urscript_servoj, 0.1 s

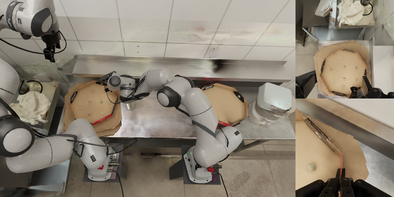R joints 33 62 22 -79 -61 155 60, 520 315 117, 39 24 -89, 52 -85 0, 4. L joints -55 -41 47 -111 44 79 -97, 410 509 619, 1 26 -97, 100 -3 0, 88. Camera -179 39 1284, 47 -1 -88, 2 -100 2
servoj([0.5765, 1.0792, 0.3775, -1.3707, -1.0712, 2.7016, 1.0525]) # right
rq_move(245) # right
servoj([-0.9538, -0.7228, 0.8181, -1.9315, 0.7699, 1.3753, -1.6964]) # left
rq_move(2) # left

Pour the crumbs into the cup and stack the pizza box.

servoj([0.5214, 0.9798, 0.4875, -1.4561, -0.9031, 2.4918, 0.9920]) # right
rq_move(255) # right
rq_move(1) # left
